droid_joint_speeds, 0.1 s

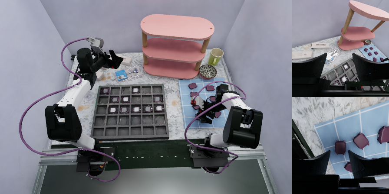R joints -15 79 39 -52 -30 -89, 196 -300 37, 12 49 -87, 96 -28 -3, 64. L joints -4 87 65 11 29 -9, 459 185 278, 83 -54 -15, -50 -83 24, 91. Camera -197 9 938, 51 1 -86, -2 -100 -3

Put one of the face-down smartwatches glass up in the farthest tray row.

[0.00, 0.04, -0.05, 0.07, 0.00, 0.00, 0.30, 0.00, 0.00, 0.00, 0.00, 0.00, 0.00, 0.00]
